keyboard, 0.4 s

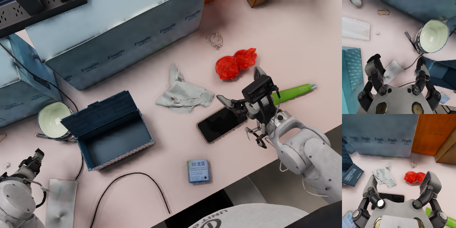R 174 739 220, -57 28 77, 80 -1 59, 120. L -395 783 -6, -29 88 38, 70 -8 71, 92. Camera 919, 0 98 17, 100 0 0

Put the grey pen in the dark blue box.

L> a32 f47 w30 k10 q21 l15 x8
